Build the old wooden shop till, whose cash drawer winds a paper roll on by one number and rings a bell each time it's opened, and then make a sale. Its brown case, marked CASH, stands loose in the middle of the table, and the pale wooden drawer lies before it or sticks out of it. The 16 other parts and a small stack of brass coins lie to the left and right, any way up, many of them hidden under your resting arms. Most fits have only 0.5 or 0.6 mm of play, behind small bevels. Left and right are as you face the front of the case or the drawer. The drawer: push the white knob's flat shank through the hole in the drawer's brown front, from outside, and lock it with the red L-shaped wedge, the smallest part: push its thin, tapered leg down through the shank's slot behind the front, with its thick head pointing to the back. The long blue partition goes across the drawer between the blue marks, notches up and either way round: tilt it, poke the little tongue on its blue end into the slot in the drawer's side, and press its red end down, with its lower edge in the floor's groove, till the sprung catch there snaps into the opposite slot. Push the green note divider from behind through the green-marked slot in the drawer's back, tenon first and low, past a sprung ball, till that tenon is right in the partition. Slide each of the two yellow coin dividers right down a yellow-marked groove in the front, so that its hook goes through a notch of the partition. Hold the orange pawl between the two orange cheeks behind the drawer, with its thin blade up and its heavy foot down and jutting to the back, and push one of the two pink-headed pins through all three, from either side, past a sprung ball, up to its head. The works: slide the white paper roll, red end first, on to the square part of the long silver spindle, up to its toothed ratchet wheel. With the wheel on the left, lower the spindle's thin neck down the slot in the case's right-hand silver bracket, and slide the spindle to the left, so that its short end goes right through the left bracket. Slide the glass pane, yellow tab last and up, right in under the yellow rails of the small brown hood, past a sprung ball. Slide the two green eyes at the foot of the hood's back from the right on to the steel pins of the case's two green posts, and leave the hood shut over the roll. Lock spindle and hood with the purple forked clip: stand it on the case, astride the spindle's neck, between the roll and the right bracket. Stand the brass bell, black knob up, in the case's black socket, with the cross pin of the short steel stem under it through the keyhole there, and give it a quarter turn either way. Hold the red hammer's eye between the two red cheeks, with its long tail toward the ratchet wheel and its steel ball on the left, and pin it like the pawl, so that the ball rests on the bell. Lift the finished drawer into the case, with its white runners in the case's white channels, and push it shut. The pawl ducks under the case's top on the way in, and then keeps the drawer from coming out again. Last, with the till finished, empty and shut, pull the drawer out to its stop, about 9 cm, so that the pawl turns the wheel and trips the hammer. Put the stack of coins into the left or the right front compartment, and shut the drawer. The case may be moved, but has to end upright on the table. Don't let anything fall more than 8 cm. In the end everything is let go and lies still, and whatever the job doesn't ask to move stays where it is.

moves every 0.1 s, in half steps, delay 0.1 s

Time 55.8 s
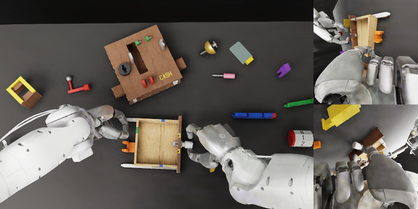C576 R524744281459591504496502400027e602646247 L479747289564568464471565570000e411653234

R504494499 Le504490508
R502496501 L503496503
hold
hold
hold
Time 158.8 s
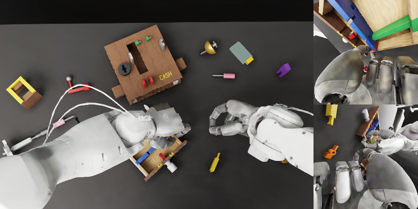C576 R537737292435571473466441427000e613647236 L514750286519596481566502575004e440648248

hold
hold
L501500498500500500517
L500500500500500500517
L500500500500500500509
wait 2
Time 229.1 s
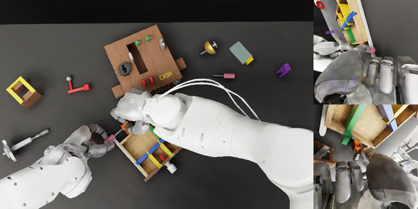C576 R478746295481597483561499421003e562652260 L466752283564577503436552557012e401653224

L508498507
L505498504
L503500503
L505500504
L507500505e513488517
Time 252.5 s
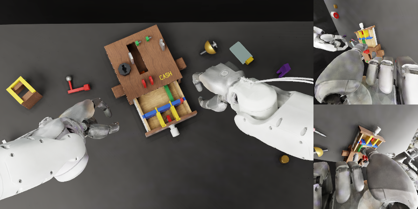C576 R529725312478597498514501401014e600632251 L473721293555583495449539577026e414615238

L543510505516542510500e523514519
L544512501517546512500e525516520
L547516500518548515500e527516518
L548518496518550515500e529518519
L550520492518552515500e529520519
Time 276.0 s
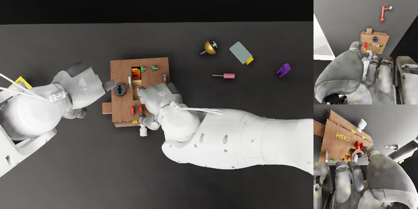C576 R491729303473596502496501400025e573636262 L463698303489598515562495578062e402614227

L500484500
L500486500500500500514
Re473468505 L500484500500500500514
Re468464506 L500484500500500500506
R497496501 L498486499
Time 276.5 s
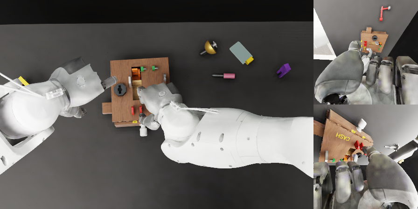C576 R491729303473596502496501400025e570633263 L463693303489598515562495578074e401612226

L500486500
L500486500
Re469470504 L500488500
Re465466502 L500490500
R499496504 L500492500
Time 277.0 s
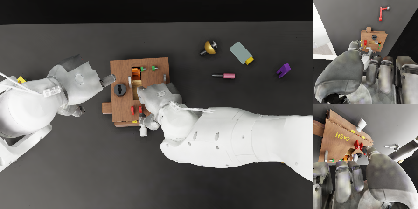C576 R491728303473596502497501400025e566629263 L463690303489598515562495578074e401610225

L500492500
L500492500
Re468474501 L500492500
Re466472500 L500492500
L500492500
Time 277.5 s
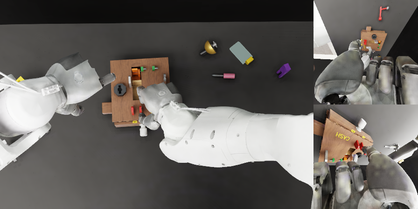C576 R491728303473596502496501400025e563626263 L463688303489598515562495578074e401610224

L500492500
L500492500
Re475482499 L500492500
Re475482499 L501492498
L501492498
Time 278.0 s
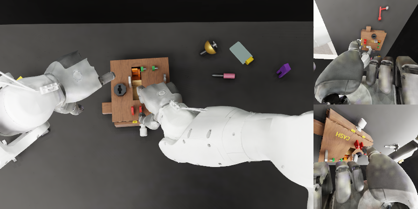C576 R491728303473596502496501400025e560624263 L463686303489598515562495578074e400609224

L500494500
hold
hold
hold
hold
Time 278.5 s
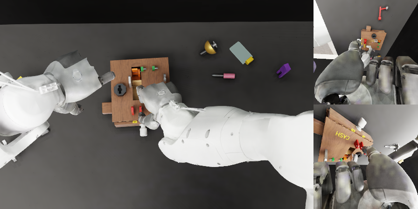C576 R491728303473596502496501400025e559623263 L463685303489598515562495578074e400609223

hold
hold
L496508499498498495500e496504499
L488526493490490486500e489516494
L475550487484480475500e480528491
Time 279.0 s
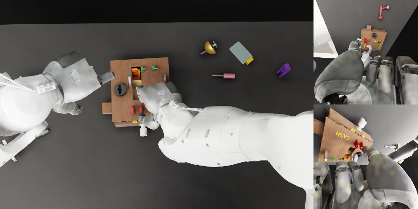C576 R491728303473596502496501400025e559623263 L463686303492599513560495580074e399610223

L461570479477472464500e474540484
L444582478475462457500e470548478
L428592476475452453500e467554469
L410598472477444451500e467556463
L389602466481436457500e467554456
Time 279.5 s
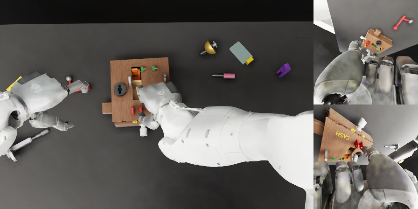C576 R491728303473596502496501400025e559623263 L448707297530595496526496596074e392621217

L368604459485432465500e471550451
L353604447488432474500e474544448
L347596434491434484500e478538448
L352582428495440492500e482528451
L371566428496448499500e487520459
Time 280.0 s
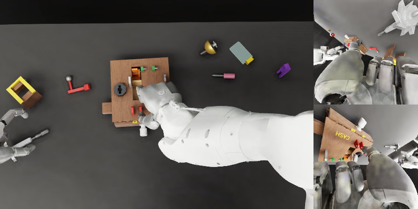C576 R491728303473596502496501400025e559623263 L409734283552584514464507593074e385633204

L403548439497462501500e492514469
L441528462497480501500e496508482
L478510484499494502500e498502493
L497502497
hold
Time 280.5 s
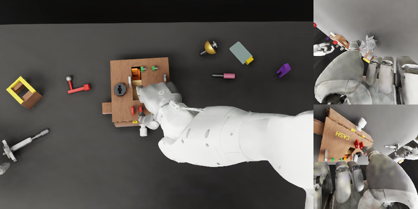C576 R491728303473596502496501400025e559623263 L391743272547585525443508582074e384636199

hold
hold
L505510504
L511520506
L509518503
L509518503
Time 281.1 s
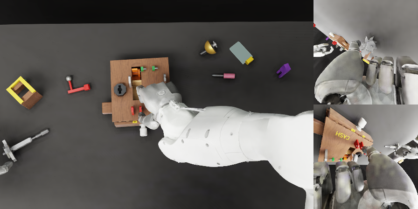C576 R491728303473596502496501400025e559623263 L393745273547585525443508582074e384637201

L512520507
L512520507
L511520506
L508512503500500500460
L504504499500500500460
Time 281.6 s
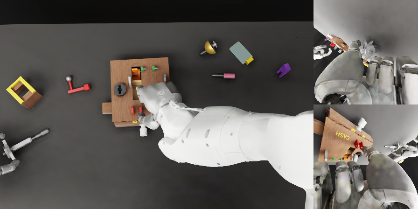C576 R491728303473596502496501400025e559623263 L395750274547585525443508582062e386641205

L500500500500500500460
L500500500500500500460
L500500500500500500460
L500500500500500500460
L500470500
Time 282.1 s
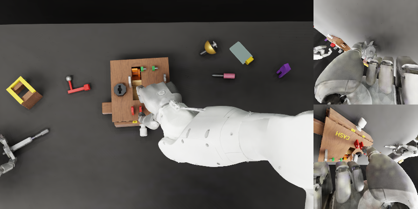C576 R491728303473596502496501400025e559623263 L396750274547585525443508582045e386640204

L500442500
L494418504
L496406505
L495442507
L494484504
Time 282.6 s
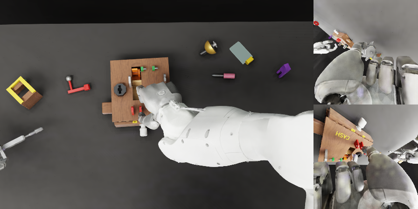C576 R491728303473596502496501400025e559623263 L396734274547585524443508582045e382632192

hold
hold
hold
R500470500500500500529
R500440500500500500529
R501462503502500501513
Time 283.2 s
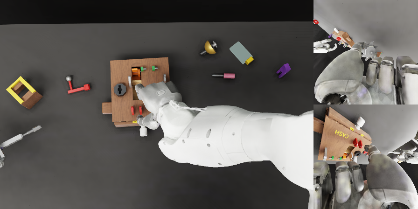C576 R491724303473596502497501400046e560621263 L395733274547585525443508582045e382632191

R502492501
hold
hold
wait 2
R512500509e508500501
R540500529504502501500e528502499
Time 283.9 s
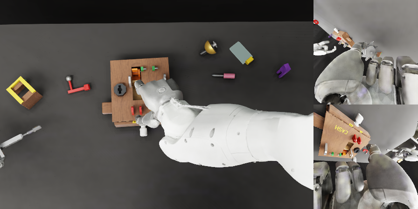C576 R491721303473596502497502400054e563617262 L395733274547585525443508582045e382632191

R582502551508502503500e554504496
R622506563509504503500e580506491
R660512564509504503500e598510482
R689518549508504501500e611512470
R711526523505504498500e618516455
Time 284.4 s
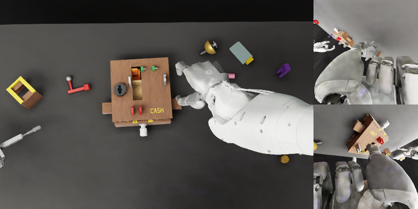C576 R523723317471595510495509401054e581619259 L395733274547585525443508582045e382632191

R723536489e618520443
R721546454499500497500e612522432
R706550423495500496500e602522424
R681550399492500499500e586522420
R649546388491500501500e570520423
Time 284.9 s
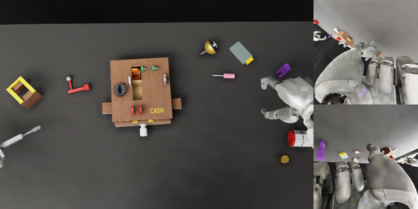C576 R580734307474596510495509400054e609624242 L395733274547585525443508582045e382632191

R615540393490500498500e555518430
R578530413491498501500e539514446
R542518447e520508469
R516506480e506502489
hold
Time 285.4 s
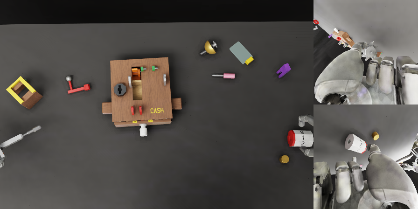C576 R603742285473596503496502400054e621628229 L395733274547585525443508582045e382632191

hold
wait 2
R496512501
R494524500
R494520498
R494518498
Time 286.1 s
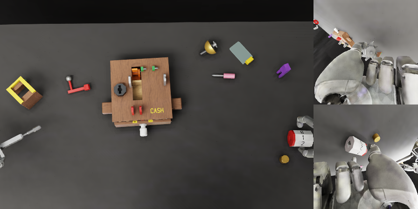C576 R602745285473596503496502400054e620630230 L395733274547585525443508582045e382632191

R494522500
R492524499
R492524499
R496514499498500499460
R499504497498500499460
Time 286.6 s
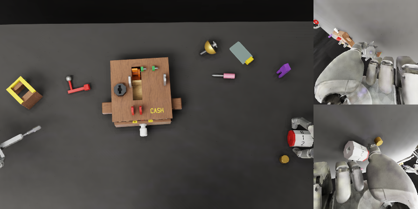C576 R600750285473596503496502400048e618634233 L395733274547585525443508582045e382632191

R500500500500500500462
R500500500500500500462
R500500500500500500462
R500470500
R500440500
